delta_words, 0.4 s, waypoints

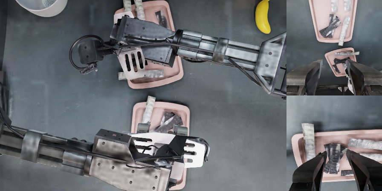R -48 816 150, -1 100 1, -19 -1 98, 34. L 15 673 -35, 3 96 26, -100 0 10, 46. Camera 854, -3 100 5, 100 3 0

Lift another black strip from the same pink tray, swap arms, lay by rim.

R right 2 down 14 tipright 1 close 1 L tipaway 0 close 1
